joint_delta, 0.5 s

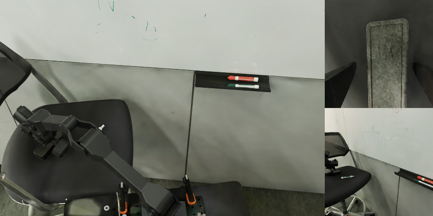R joints 50 158 127 -41 14 85, 402 420 -85, 38 8 -92, -54 -79 -29, 80. Camera -471 53 1068, 66 -6 -75, -8 -100 1

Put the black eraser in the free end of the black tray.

R500500500501500500459
